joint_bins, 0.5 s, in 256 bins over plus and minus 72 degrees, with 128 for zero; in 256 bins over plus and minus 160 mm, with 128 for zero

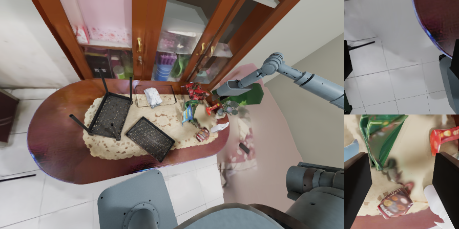R joints 55 16 -27 -102 84 71 39, 555 -594 275, 16 -6 -99, -18 -98 3, 53. L joints -61 14 23 -117 -92 74 -22, 592 526 336, 16 -11 -98, -31 -95 5, 87. Base. Head -27 68. Camera 339 -22 785, 30 -40 -86, -34 -89 29

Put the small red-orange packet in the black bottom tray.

111 147 124 151 118 127 203 157 128 128 128 128 128 128 128 253 128 128 128 128 128
